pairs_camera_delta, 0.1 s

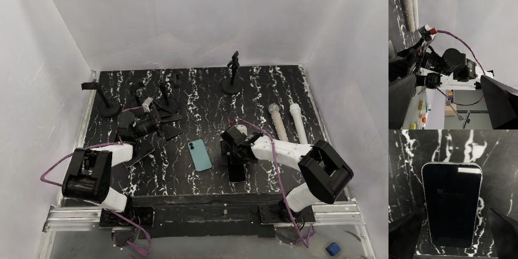R 180 134 1002, 1 16 99, 100 -7 0, 90. L -57 -21 883, 92 -35 18, -3 -52 -85, 90. Camera 962, -2 -51 -86

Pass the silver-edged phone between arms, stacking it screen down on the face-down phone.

R: position x=-4 y=+1 z=+13 rotation rx=+1.0 ry=+0.0 rz=+0.6 grip=+1 | L: grip=+1
